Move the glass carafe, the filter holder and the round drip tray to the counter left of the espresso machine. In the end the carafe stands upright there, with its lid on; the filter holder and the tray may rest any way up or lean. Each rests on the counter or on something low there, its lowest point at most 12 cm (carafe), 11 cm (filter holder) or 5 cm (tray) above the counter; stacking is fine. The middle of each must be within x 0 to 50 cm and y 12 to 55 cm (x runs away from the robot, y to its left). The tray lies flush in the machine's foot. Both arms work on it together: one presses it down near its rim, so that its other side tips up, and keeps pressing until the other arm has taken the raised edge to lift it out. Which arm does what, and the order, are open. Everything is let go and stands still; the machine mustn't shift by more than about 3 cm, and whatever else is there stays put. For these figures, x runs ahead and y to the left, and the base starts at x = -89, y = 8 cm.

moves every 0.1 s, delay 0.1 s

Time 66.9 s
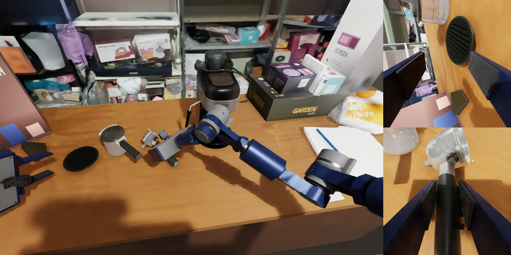C541 R466634373450570551572500570028e570597308 L384621345531546583485589457058e399636249 E498542

hold
hold
hold
hold
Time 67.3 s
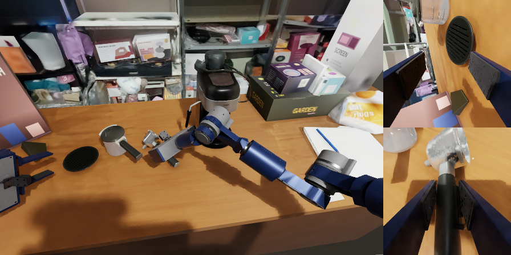C541 R466635373450570551572500570028e570597308 L384621345531546583485589457058e399636249 E498542

R500499500500500500532
R500498500500500500532
R502494498500500500515
R504490495
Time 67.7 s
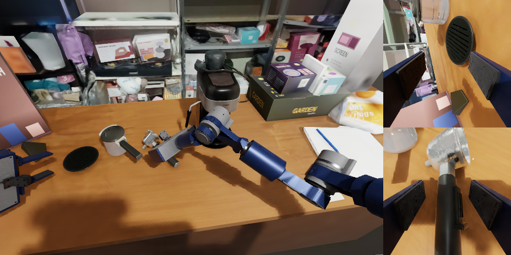C541 R466634373450570551572500570059e570597308 L384621345531546583485589457058e399636249 E498542

R505488495
R505488496
R505488496
R505488495
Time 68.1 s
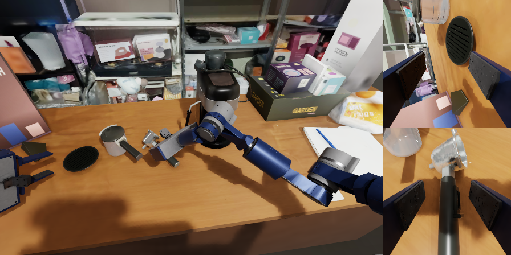C541 R468629371450570551571500570059e572596309 L384621345531546583485589457058e399636249 E498542

R503492497
R503492498
R504489496
R505487495
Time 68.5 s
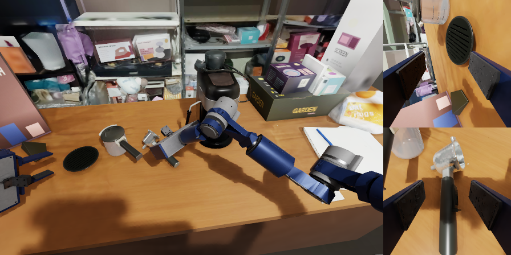C541 R470625369450570551571500570059e573595310 L384621345531546583485589457058e399636249 E498542

R503493497
hold
hold
hold
